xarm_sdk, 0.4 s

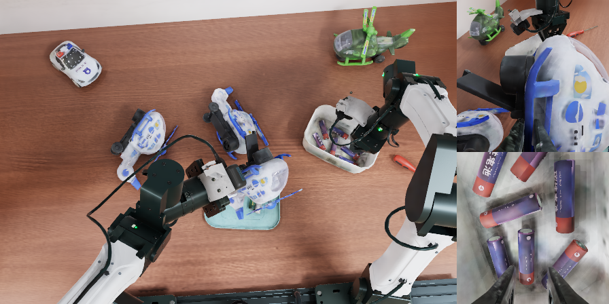R 346 -294 45, -5 20 -98, 72 -67 -17, 22. L 251 0 192, 41 -83 -37, -91 -38 -16, 5. Camera 54 33 900, 32 -2 -95, -6 -100 0
right.set_servo_cartesian([345.9, -294.0, 44.8, -169.9, -6.1, 46.0])
right.set_gripper_position(192)
left.set_servo_cartesian([251.0, 0.0, 191.7, -156.9, -66.6, -88.6])
left.set_gripper_position(48)

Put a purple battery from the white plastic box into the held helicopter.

right.set_servo_cartesian([345.5, -288.8, 45.2, -169.4, -7.3, 46.8])
right.set_gripper_position(200)
left.set_servo_cartesian([240.9, 9.3, 203.8, -117.0, -56.2, -132.0])
left.set_gripper_position(0)
